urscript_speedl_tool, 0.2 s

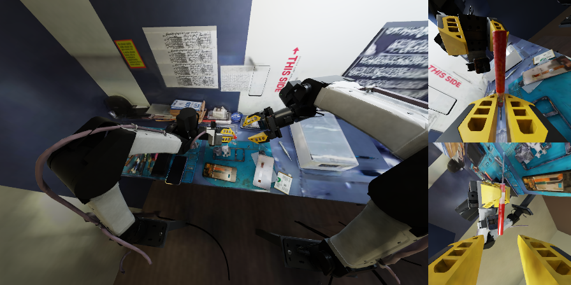R 103 341 256, -91 40 -12, 37 62 -69, 46. L 49 401 282, 99 9 -7, -11 65 -75, 7. Camera 554, -5 85 53, 100 5 0

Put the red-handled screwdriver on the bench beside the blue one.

speedl(in_tool([0.001, 0.002, 0.001, 0.00, 0.00, 0.00]), a=5) # right
rq_move(128) # right
speedl(in_tool([0.000, 0.000, 0.000, 0.00, 0.00, 0.00]), a=5) # left
rq_move(255) # left
